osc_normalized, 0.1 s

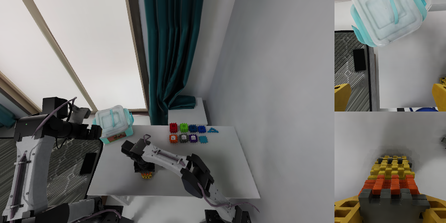R 201 104 75, 0 2 -100, 7 -100 -2, 44. L 274 352 320, 49 0 -87, -2 -100 -2, 94. Camera -56 -26 840, 67 3 -75, 4 -100 -1

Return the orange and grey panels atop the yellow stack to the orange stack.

[0.005, -0.048, 0.047, -0.001, -0.003, 0.013, 0.15, 0.000, 0.000, 0.000, 0.000, 0.000, 0.000, -1.00]
